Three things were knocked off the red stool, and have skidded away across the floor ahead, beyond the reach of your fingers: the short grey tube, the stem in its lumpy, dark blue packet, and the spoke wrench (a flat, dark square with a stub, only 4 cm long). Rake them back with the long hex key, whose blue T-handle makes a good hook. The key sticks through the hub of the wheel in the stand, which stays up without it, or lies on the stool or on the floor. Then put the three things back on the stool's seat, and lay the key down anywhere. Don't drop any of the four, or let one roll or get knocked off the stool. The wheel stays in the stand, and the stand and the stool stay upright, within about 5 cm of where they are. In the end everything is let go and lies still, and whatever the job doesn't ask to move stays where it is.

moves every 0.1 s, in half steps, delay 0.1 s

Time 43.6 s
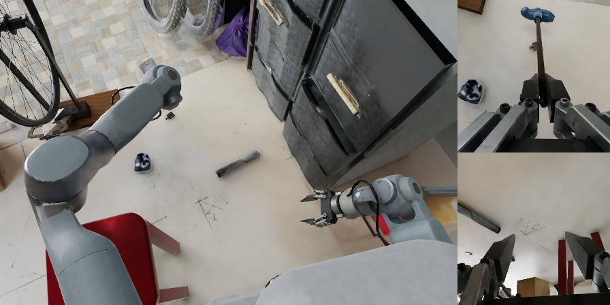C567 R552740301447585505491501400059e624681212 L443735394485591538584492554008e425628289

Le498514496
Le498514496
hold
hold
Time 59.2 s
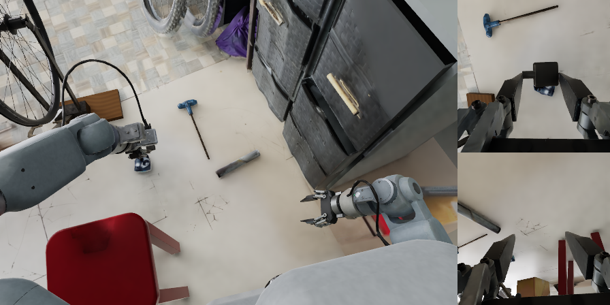C567 R552740301447585505491501400059e624681212 L436725351519592533520529407040e398596260

L467472442495516495490
L479480461494512497490
L481480459494512497490
L478474449495516495490e478500447
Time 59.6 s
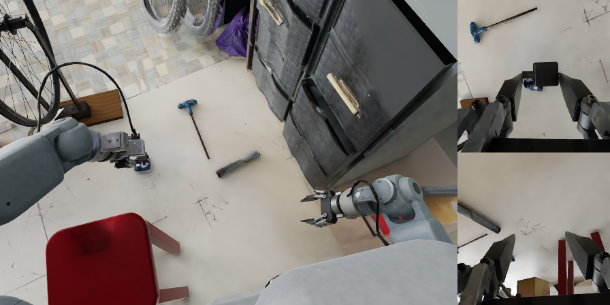C567 R552740301447585505491501400059e624681212 L432720339526593526509524403040e394593250

L469474438493516495490e475504439
L483480462496510498490
L484480464496510498490
L483478443493516495490
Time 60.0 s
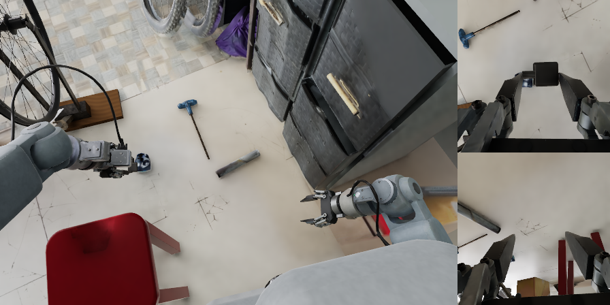C567 R552740301447585505491501400059e624681212 L428716328531593518500519402040e391592241

L473474438491516495490
L483480460494510497490
L481480461496510500490e489514460
L479478443492516497490e486520450
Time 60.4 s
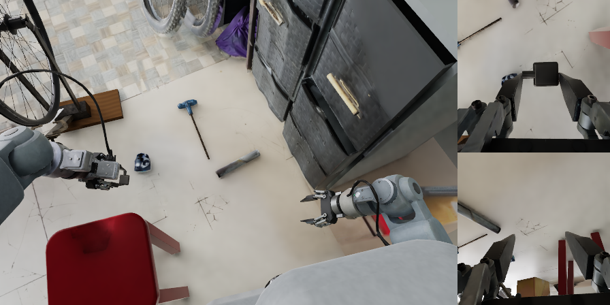C567 R552740301447585505491501400059e624681212 L424712318534594511492514401040e389593234

L481474441493516495490
L484478466496510498490
L485480462494510497490
L483478443490516497490
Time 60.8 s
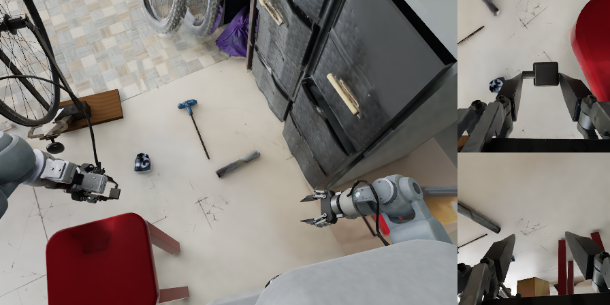C567 R552740301447585505491501400059e624681212 L420708308537593502482510402040e387596225

L477476437490516497490
L483482460496510498490e494518465
L483484460496510498490e496520465
L483480443492514497490
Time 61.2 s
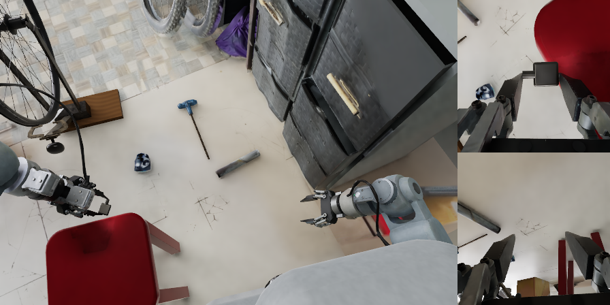C567 R552740301447585505491501400059e624681212 L417704296539592493473504404040e386598218

L479478439492516497490
L489488460494510497490
L489510471498504500490
L486524466498504500490
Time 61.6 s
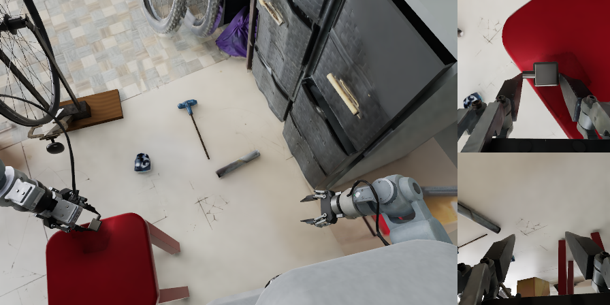C567 R552740301447585505491501400059e624681212 L413702285539591485464500407040e386602211

L488528464496504498490e500506486
L489522474e501498494
L488514482
L493514491
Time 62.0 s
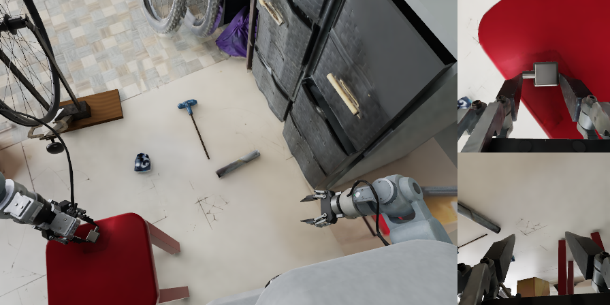C567 R552740301447585505491501400059e624681212 L411707279539590483463499407040e386604209

L495516495
L497516494e501486512
L495514495e500482514
L493510495
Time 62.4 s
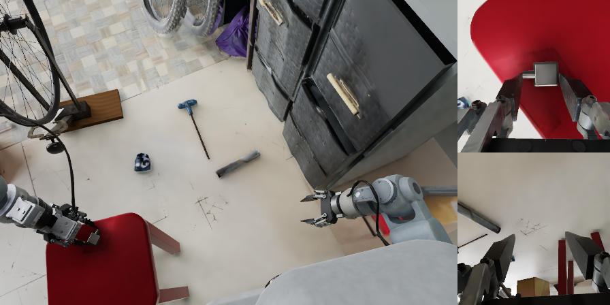C567 R552740301447585505491501400059e624681212 L411710278540590483463499407040e386603209

L492512497
L495514495
L495508495500502502520
L496502500500502500520e501490508
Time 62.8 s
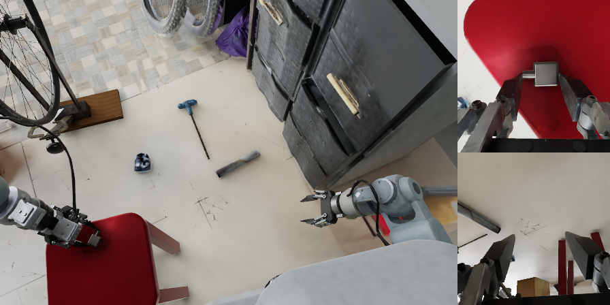C567 R552740301447585505491501400059e624681212 L410712278539590483462499407041e386602210

L500500500500502500517e501490508
L496498500500500502506
hold
hold
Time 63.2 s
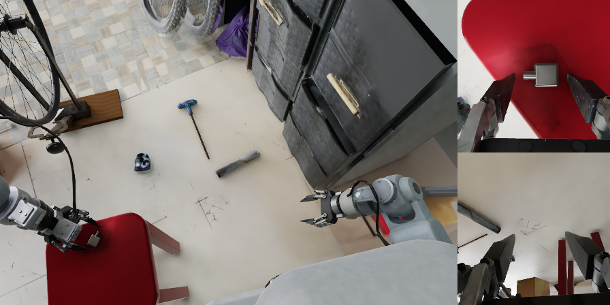C567 R552740301447585505491501400059e624681212 L410712278539591483462499408059e386602210

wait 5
L496468502
L494434503
L512422538
L531428562e511422558
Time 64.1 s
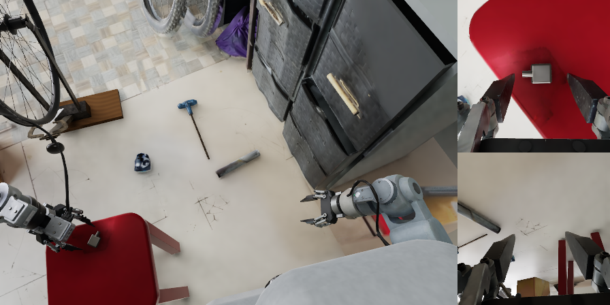C567 R552740301447585505491501400059e624681212 L411702280540590483462499407059e386599210

L530464570500496502500e514420582
L523502563498492502500
L523518559498490502500
L513510542500492502500
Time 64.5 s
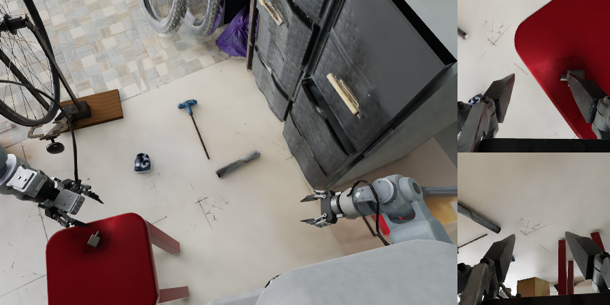C567 R552740301447585505491501400059e624681212 L417698292540590484466499406059e389589222

L504524537498484502505
L498544546498472502505
L495542540498476504500
L495544540498474504505
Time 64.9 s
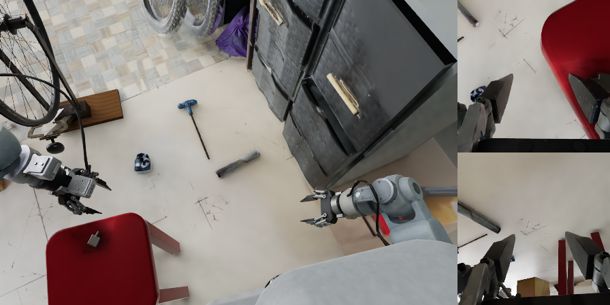C567 R552740301447585505491501400059e624681212 L418704301540591489479497402063e390588232

L496550550500470502500
L496540536500476502500
L496540534498474504500
L498548546498468504500
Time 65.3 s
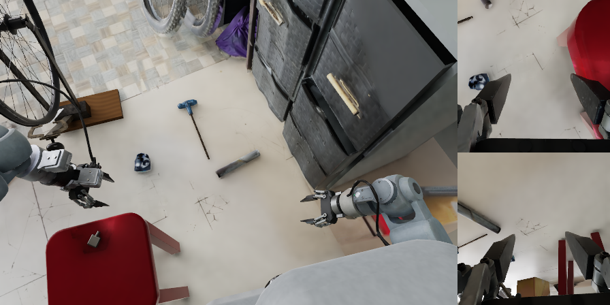C567 R552740301447585505491501400059e624681212 L418714310540592497502496400067e391591239

L496540534498478502500e499526522
L496540534500478502507e498530518
L498548548500468504507
L498538530498476502505
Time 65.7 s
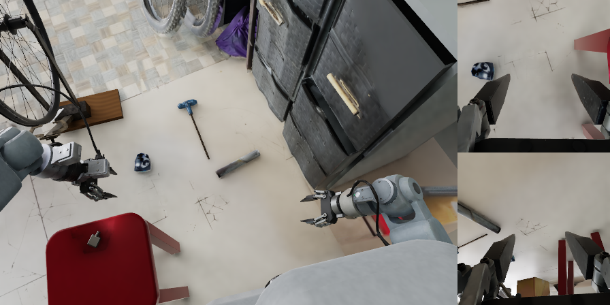C567 R552740301447585505491501400059e624681212 L417723319538592504522495403072e391595245

L498538532500476502500
L494548546500466504500
L499534528498480502500
L496536530498478502506e502530516
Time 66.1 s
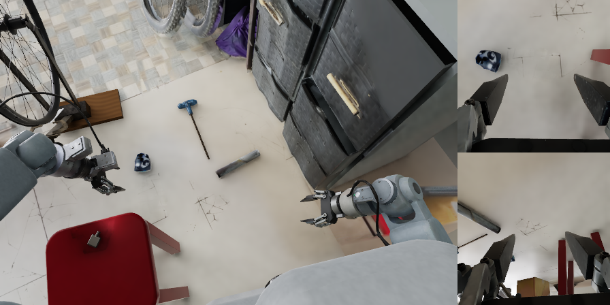C567 R552740301447585505491501400059e624681212 L417730325536593509538494408074e392599250

L497548544500466504506e502540520
L501534528500478502505
L501534526498478502505
L495546544498466504500
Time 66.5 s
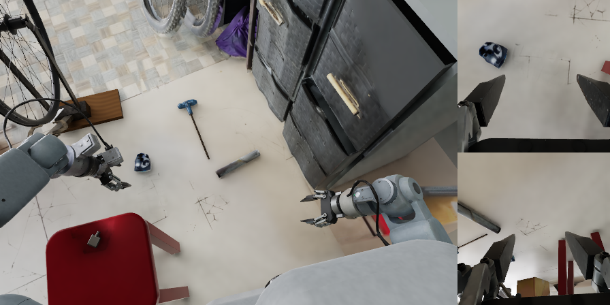C567 R552740301447585505491501400059e624681212 L417738331532594514555494416080e393605253

L499556542498462504506
L495556542500462504500
L495556538498462504506
L495554538498462504500e510554517
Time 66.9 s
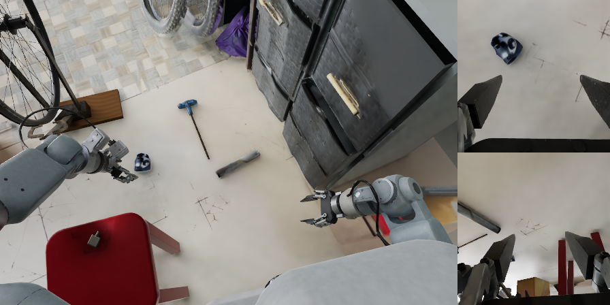C567 R552740301447585505491501400059e624681212 L416750340524595521578494438087e396613260

L493552537500462504506e510556515
L496552536500460504500
L494552534498462504506
L494548530498464502500
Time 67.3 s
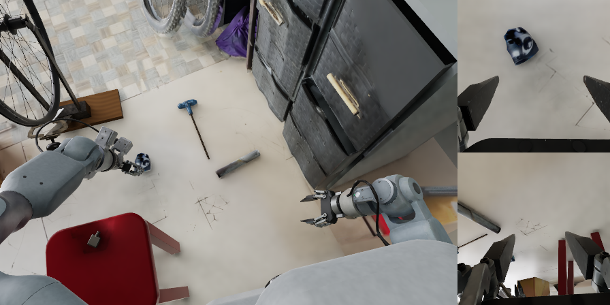C567 R552740301447585505491501400059e624681212 L414759347515596525591496460092e398622263

L492532519500478502500
L492526515500482502500
L490526517500478502500
L494526515498480502500
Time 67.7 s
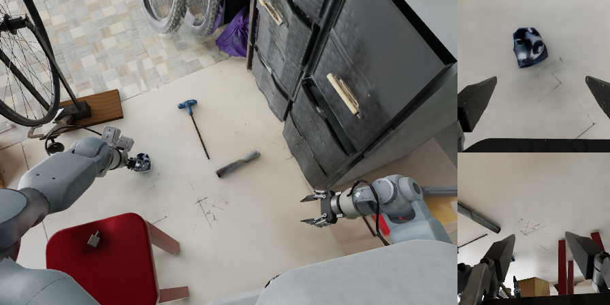C567 R552740301447585505491501400059e624681212 L413766350509596527597497477095e401628267

L495520511498484502500e518512520
L495510509500490502500e512502518
L491510507500494504505
L491510509502492502505
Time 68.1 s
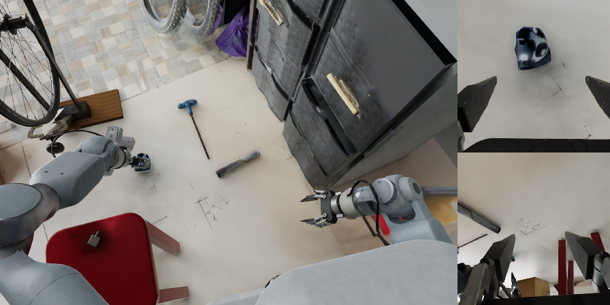C567 R552740301447585505491501400059e624681212 L412770352505596526599498487096e404631270

L495512507500490500500
L495514507500490502500
L497512510500490502500
L499510506500492500500e512500516
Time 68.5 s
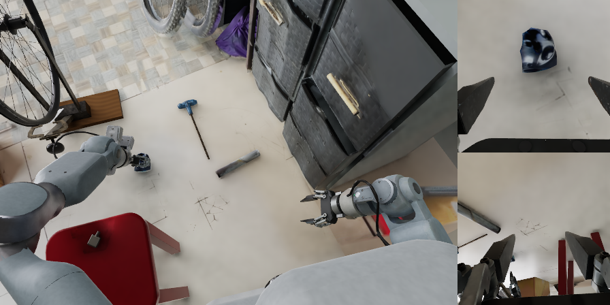C567 R552740301447585505491501400059e624681212 L412772353503596526600499493100e406633271

L496504503e508494513
L492500503
L496498503
L498498504
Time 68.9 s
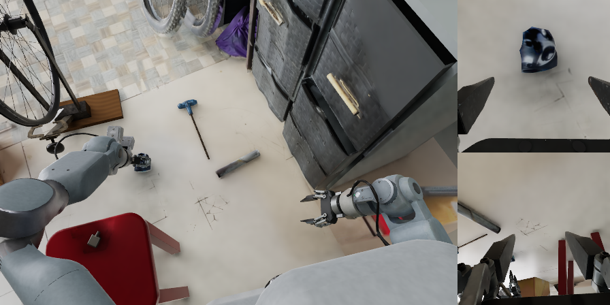C567 R552740301447585505491501400059e624681212 L411773353502597526600499496100e407633273

L500498504
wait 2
L501524512
L504546521
L504560519
L496554516
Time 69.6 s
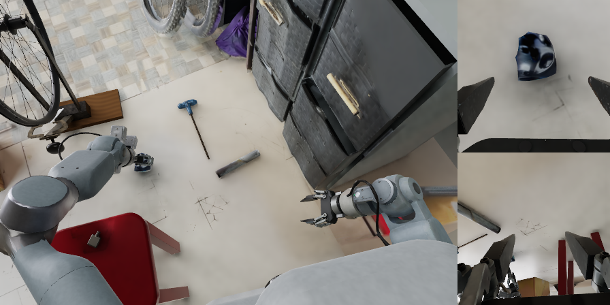C567 R552740301447585505491501400059e624681212 L413781357503597526600498495100e412639276

L493536511
L491528509
L495528509
L497528506
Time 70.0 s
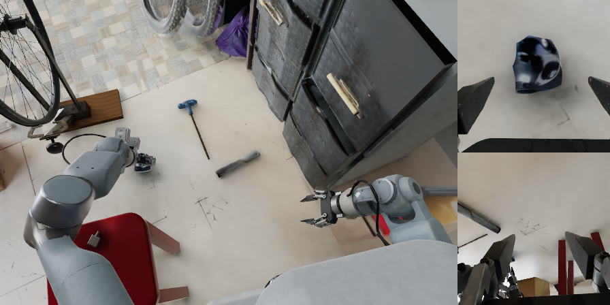C567 R552740301447585505491501400059e624681212 L413787359503596526600499496100e418646278

L496516503
L494512503
L498514504
L500516502
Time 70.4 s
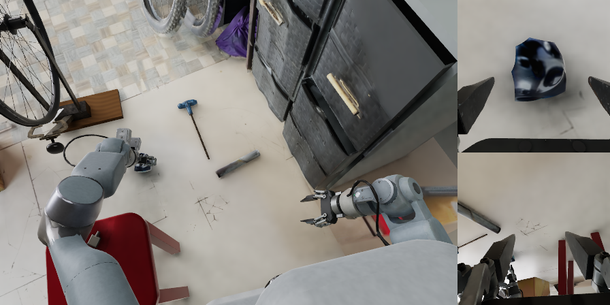C567 R552740301447585505491501400059e624681212 L412790360502596526600499496100e422650279

L498514502
L496514500
L498516500
L498510498500500500460
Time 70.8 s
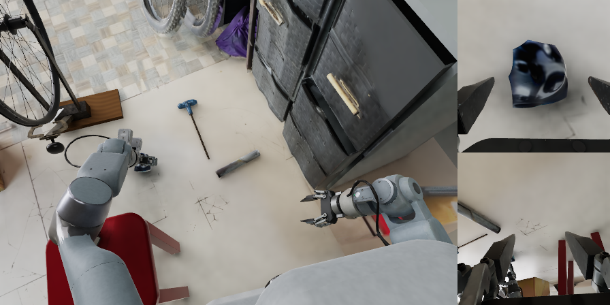C567 R552740301447585505491501400059e624681212 L413793361503596527600499496100e425653279

L496504498500500500460
L496502498500500500460
L497502496498500502460
L498504496498500500460
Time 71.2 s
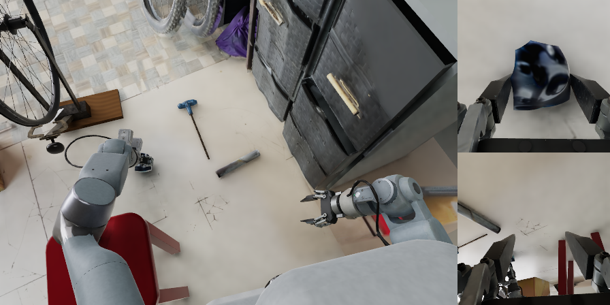C567 R552740301447585505491501400059e624681212 L413793361503596527600499496063e426654280

L498504496500500500460
L498502496500500502460
L501502494
L501502494
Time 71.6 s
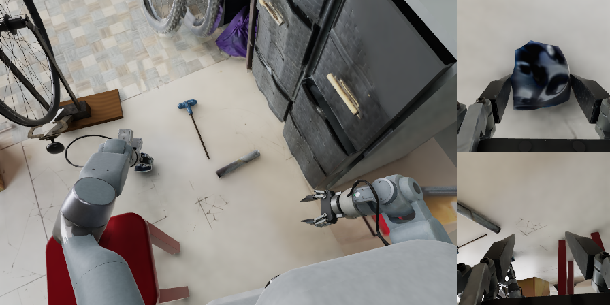C567 R552740301447585505491501400059e624681212 L412793361502596527600499496063e426654280

L499504494
L500502496
L500502496
L500502496
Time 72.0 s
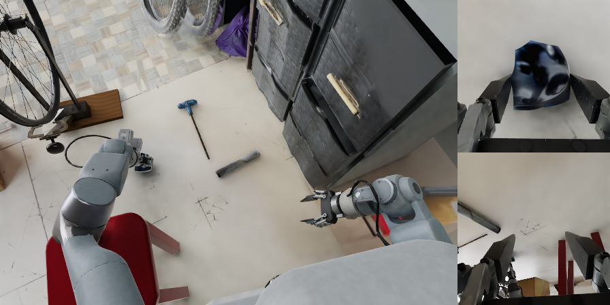C567 R552740301447585505491501400059e624681212 L412793361502596527600499496063e423651279

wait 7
L500470496
L501438494
L505398509502508496490
L515382512504516497490
L515390506504528498490
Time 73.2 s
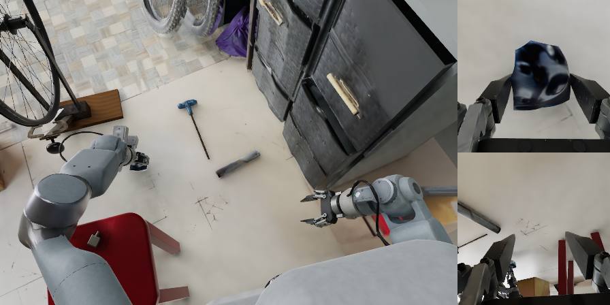C567 R552740301447585505491501400059e624681212 L411777359503597526600500491063e414639277

L520404502504536497490
L516410502504538498490
L510408501504538500490
L514406498504538498490e471434474
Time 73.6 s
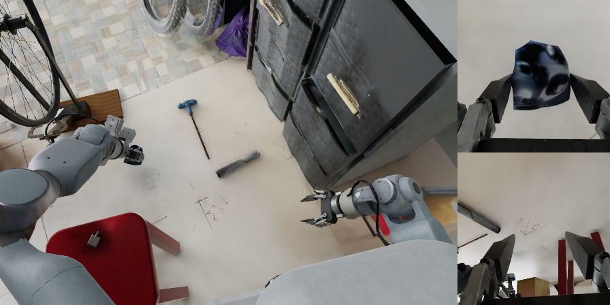C567 R552740301447585505491501400059e624681212 L413762357509596525594500467063e406624274

L515406496506536499490e472436468
L519406492506536501490
L526406489504538500490
L524406483504538500490
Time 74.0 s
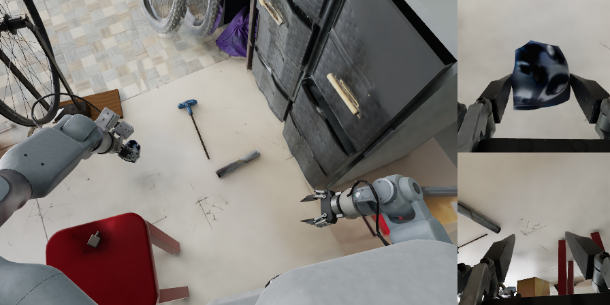C567 R552740301447585505491501400059e624681212 L417742353516596523579501439063e401609267

L521408478504538502490
L525408473504538502490
L528410469504538502490e480450449
L527412461504538502490e479458443
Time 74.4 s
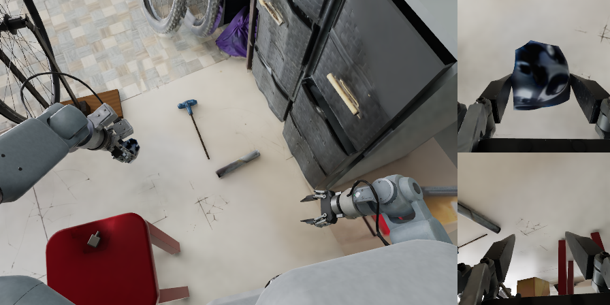C567 R552740301447585505491501400059e624681212 L420727347519596519562503422063e399597261

L533414460504536500490
L534418454502538500490
L529424445502538502490
L524430438502538502490
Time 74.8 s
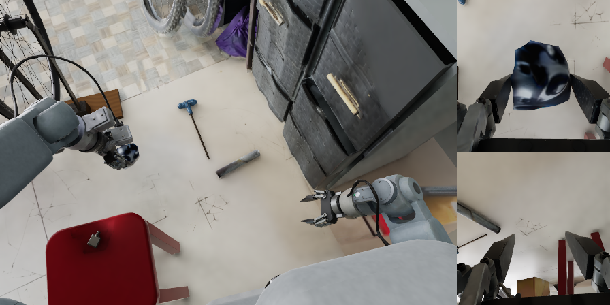C567 R552740301447585505491501400059e624681212 L425712336521597514538505408063e395589250

L526436433502540502490e480486429
L520448434500534502490e478500431
L523456440500530498490
L518464454502526498490
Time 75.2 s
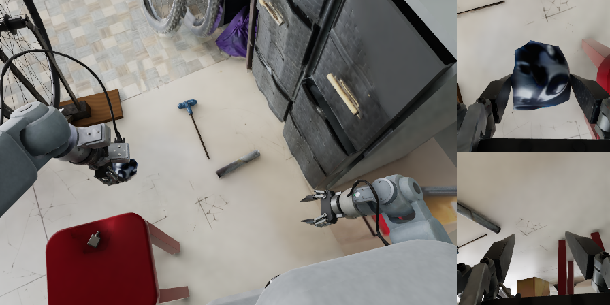C567 R552740301447585505491501400059e624681212 L429701319522597506510504401063e392586236

L512474447500524500490
L509476439498526500490
L509478443498526498490
L503484444500526498490e485532444
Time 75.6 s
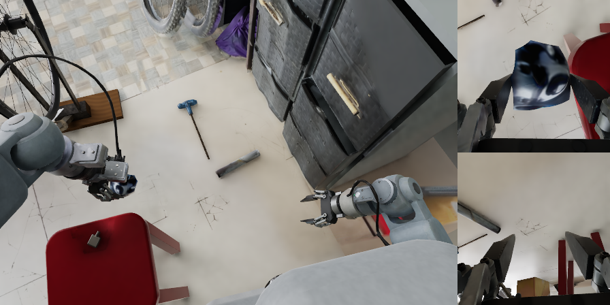C567 R552740301447585505491501400059e624681212 L431697308523597501494503400063e390587227

L500490436498526498490e483542440
L506490438498524496490
L501496442498524498490
L500504437496524498490
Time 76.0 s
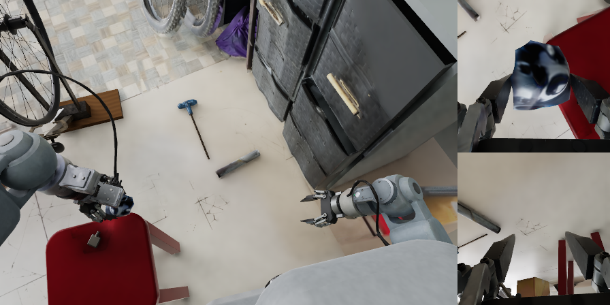C567 R552740301447585505491501400059e624681212 L430697294524597495476500403063e387595215

L500508436496522498490
L502520450500514498490
L506528466500508498490
L507526473e501526478
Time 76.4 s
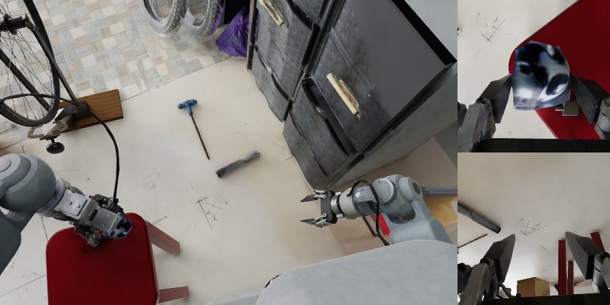C567 R552740301447585505491501400059e624681212 L430701282523597490464499407063e386604206

L502520480
L504514486500504498490
L503512492
L500514498
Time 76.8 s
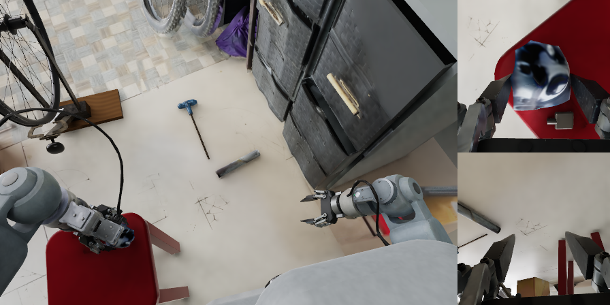C567 R552740301447585505491501400059e624681212 L431706277524596488462498407063e386609202

L502514498
L500510498
L498510500
L498510500
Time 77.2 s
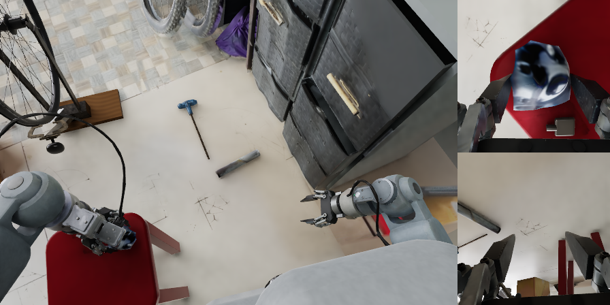C567 R552740301447585505491501400059e624681212 L431708277524596488462498407063e386609202

L498508498
L498502502502500500520e502480504
L500500502502500500520e502480504
L498496502500502500517
